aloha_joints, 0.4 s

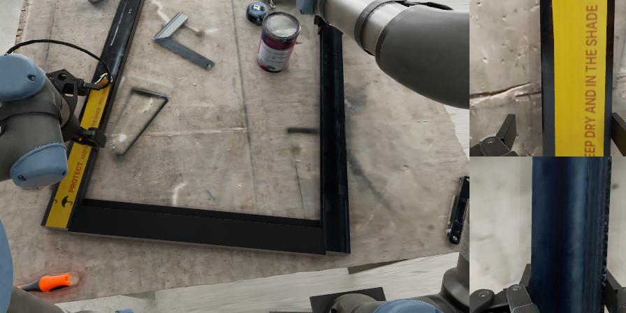R joints -90 -137 -72 -52 88 13, 798 -434 22, 17 -3 -99, -23 -97 -1, 59. L joints -78 -100 -132 -28 91 24, 471 272 24, 15 5 -99, -21 -97 -8, 87. Camera 79 -2 744, 41 -12 -90, -12 -99 7
[-1.359, -1.754, -2.305, -0.495, 1.589, 0.423, 1.00, -1.565, -2.392, -1.250, -0.906, 1.543, 0.222, 0.67]

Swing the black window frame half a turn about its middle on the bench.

[-1.327, -1.795, -2.248, -0.502, 1.578, 0.513, 0.99, -1.563, -2.351, -1.310, -0.888, 1.531, 0.278, 0.21]
